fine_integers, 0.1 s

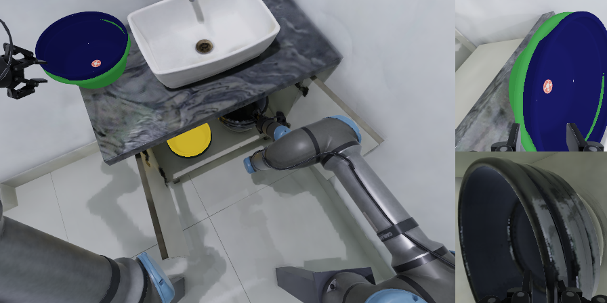R 799 -195 -384, 71 25 -66, -64 -19 -75, 21. L 690 498 176, 62 -26 -74, 67 -31 68, 47. Camera 155 4 752, 38 -4 -93, -9 -100 0
79892,-19453,-38405,-19177,14037,-6063,2132,69009,49759,17622,20776,13388,5442,4743

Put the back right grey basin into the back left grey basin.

79458,-19631,-38150,-19188,14038,-6060,3134,69004,49745,17630,20768,13398,5442,4775
